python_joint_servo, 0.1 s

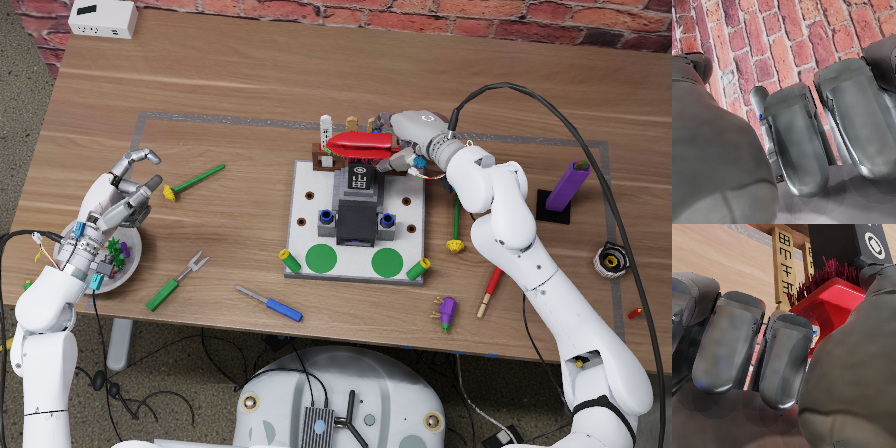R joints -20 -42 -38 -113 -23 -28 45, 605 -29 233, -1 49 -87, -100 -2 0, 40, tips -27 -139 241, -25 -189 241, -2 -142 143, 18 -144 136, 36 -150 126. L joints 82 27 -29 -115 -40 7 -30, 482 332 321, 37 -91 17, 89 29 -35, 35, tips -48 141 232, -46 183 232, -14 143 136, 7 145 130, 26 151 122. Camera -9 -10 1352, 38 4 -92, 10 -100 0
right.servo_j([-0.345, -0.731, -0.658, -1.981, -0.405, -0.490, 0.778])
right.gripper.move(0.040)
right.move_thumb(-0.027, -0.139, 0.241)
right.move_index(-0.025, -0.189, 0.241)
right.move_middle(-0.002, -0.142, 0.143)
right.move_ring(0.018, -0.144, 0.136)
right.move_little(0.036, -0.150, 0.126)
left.servo_j([1.431, 0.470, -0.508, -2.004, -0.694, 0.117, -0.522])
left.gripper.move(0.035)
left.move_thumb(-0.048, 0.141, 0.232)
left.move_index(-0.046, 0.183, 0.232)
left.move_middle(-0.014, 0.143, 0.136)
left.move_ring(0.007, 0.145, 0.130)
left.move_little(0.026, 0.151, 0.122)

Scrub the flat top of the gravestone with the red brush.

right.servo_j([-0.366, -0.733, -0.658, -1.977, -0.404, -0.477, 0.754])
right.gripper.move(0.027)
left.gripper.move(0.036)
left.move_thumb(-0.047, 0.142, 0.232)
left.move_little(0.026, 0.152, 0.122)
